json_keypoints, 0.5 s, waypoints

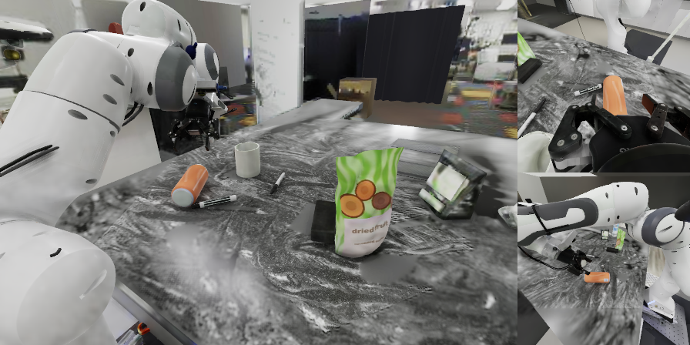R 416 257 122, -65 -50 -57, -61 79 1, 87. Camera 33 -367 383, 65 62 -44, 67 -74 -5
{"arm": {"points": [494.5, 316.5, 190.6, 448.7, 214.1, 122.1, 383.3, 299.0, 122.8]}}

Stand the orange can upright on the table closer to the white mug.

{"arm": {"points": [491.0, 317.2, 106.2, 446.4, 214.5, 37.3, 380.2, 298.9, 37.8]}}
